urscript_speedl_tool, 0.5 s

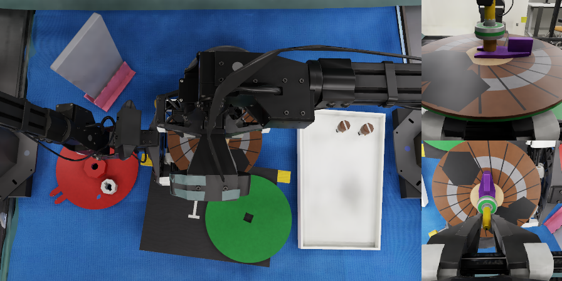R -5 559 142, 0 100 0, -100 0 1, 9. L -8 654 140, 100 -1 0, 0 -1 -100, 7. Camera 792, -2 98 21, 100 2 0

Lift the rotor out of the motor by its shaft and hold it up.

speedl(in_tool([0.000, 0.000, 0.000, 0.00, 0.00, 0.00]), a=5) # right
rq_move(98) # right
speedl(in_tool([-0.002, -0.002, 0.000, 0.00, 0.00, 0.00]), a=5) # left
rq_move(255) # left
